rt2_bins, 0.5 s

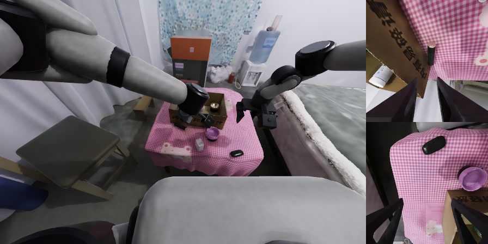R 385 -211 132, 1 -1 -100, 18 98 -1, 79. L 438 57 108, 42 20 -89, -82 51 -27, 32. Base. Camera 65 59 461, 70 1 -72, 0 -100 -1

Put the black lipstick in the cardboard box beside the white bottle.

0 128 128 128 128 128 128 27 133 127 106 128 128 128 167 128 128 128
